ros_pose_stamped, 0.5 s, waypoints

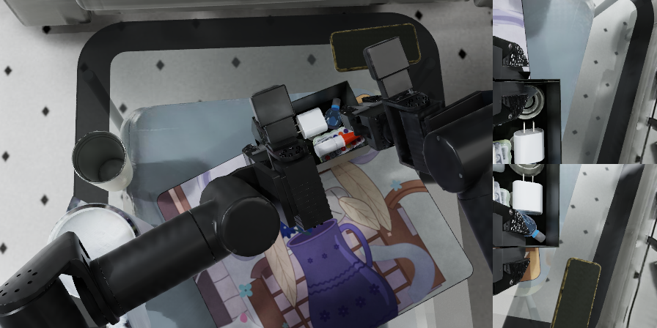R 516 -189 91, 46 18 -87, 36 -93 0, 2. L 457 -30 88, 47 16 -87, 32 -95 -1, 2. Camera 187 10 1065, 24 -1 -97, -4 -100 0
right_pose: {position: {x: 0.5164, y: -0.1891, z: 0.0909}, orientation: {x: -0.950, y: -0.176, z: -0.253, w: 0.049}}
right_gripper: {position: 0.0020}
left_pose: {position: {x: 0.4567, y: -0.0296, z: 0.0878}, orientation: {x: -0.954, y: -0.157, z: -0.252, w: 0.044}}
left_gripper: {position: 0.0023}

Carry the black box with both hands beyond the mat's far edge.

right_pose: {position: {x: 0.5968, y: -0.1122, z: 0.0927}, orientation: {x: -0.952, y: -0.160, z: -0.257, w: 0.044}}
right_gripper: {position: 0.0000}
left_pose: {position: {x: 0.5438, y: 0.0505, z: 0.0887}, orientation: {x: -0.957, y: -0.141, z: -0.253, w: 0.039}}
left_gripper: {position: 0.0000}
